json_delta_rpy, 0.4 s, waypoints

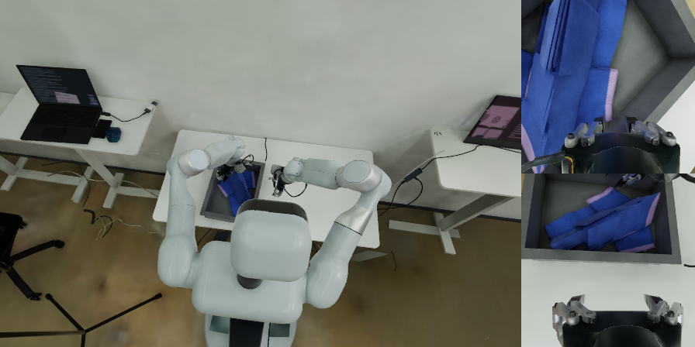R 505 -61 156, 15 29 -94, 99 -9 13, 91. L 541 224 73, -17 29 -94, -64 69 33, 32. Camera -128 -29 1466, 47 3 -88, 11 -99 2

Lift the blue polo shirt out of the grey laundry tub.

{"left": {"position": {"x": -5.7, "y": 13.9, "z": -48.0}, "rotation": {"roll": -0.5, "pitch": 0.1, "yaw": -0.2}, "grip": 0.34}}
